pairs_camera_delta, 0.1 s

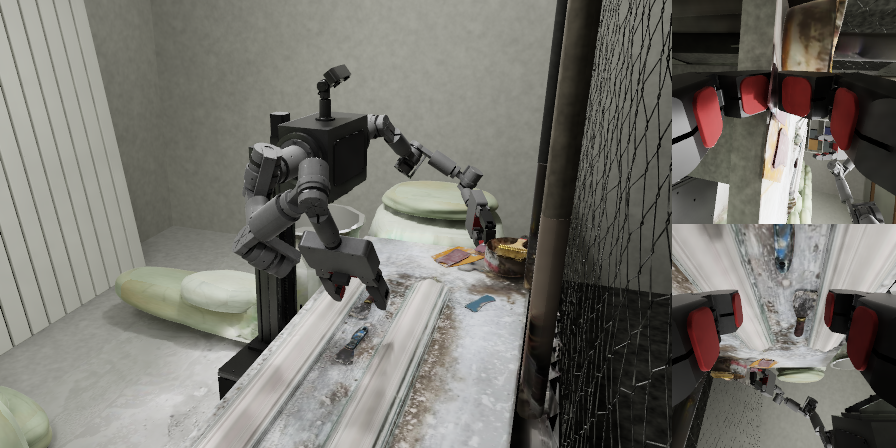R 67 197 1594, 25 54 80, -91 -14 38, 106. L 578 83 2207, 4 53 -85, -4 -85 -53, 1. Base. Head 8 52. Camera 853, 0 -94 -34

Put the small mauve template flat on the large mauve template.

R: position x=+0 y=+0 z=+0 rotation rx=+0.0 ry=+0.0 rz=-0.1 grip=-1 | L: position x=+4 y=-27 z=-10 rotation rx=-0.3 ry=-0.3 rz=-0.2 grip=-1 | base forward=+0 left=+0 turn_left=+0.0 | head pan=+0.0 tilt=-0.1
